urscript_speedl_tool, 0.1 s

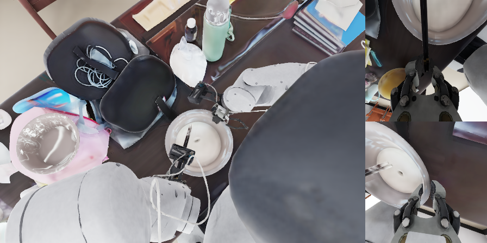R 117 881 232, -24 97 -5, 53 17 83, 19. L -23 820 9, -2 97 26, 94 10 -32, 12. Camera 945, 0 97 24, 100 0 0

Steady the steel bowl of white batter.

speedl(in_tool([0.000, 0.000, 0.000, 0.00, 0.00, 0.00]), a=5) # right
rq_move(255) # right
speedl(in_tool([-0.019, 0.014, 0.011, -0.06, -0.56, 0.10]), a=5) # left
rq_move(255) # left
